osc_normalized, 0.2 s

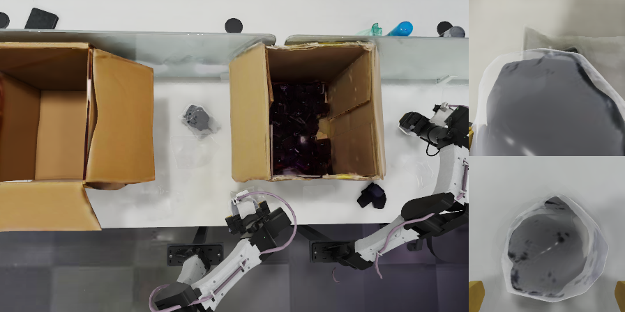R 476 -573 58, 38 -23 -90, -51 -86 0, 93. L 166 88 70, 24 12 -96, 39 -92 -2, 94. Camera 294 172 984, 8 -5 -100, -1 -100 5

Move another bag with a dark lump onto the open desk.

[0.000, 0.000, 0.000, 0.000, 0.000, 0.000, -1.00, 0.005, 0.010, 0.001, 0.014, -0.023, -0.006, -1.00]
